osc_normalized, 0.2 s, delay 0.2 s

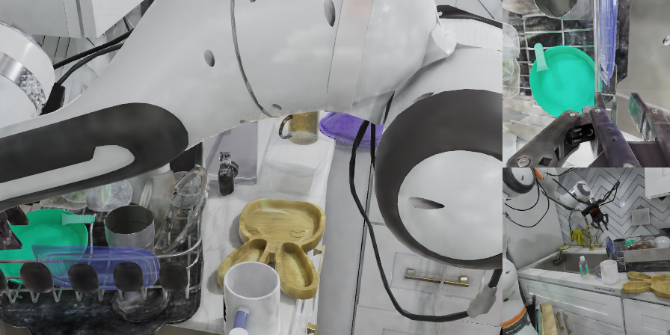R 595 248 217, 26 -31 -92, -70 59 -40, 30. Camera -69 412 689, 66 -53 -53, -63 -78 0

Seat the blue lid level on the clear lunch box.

[-0.001, 0.003, 0.000, 0.000, 0.000, 0.000, 0.32]
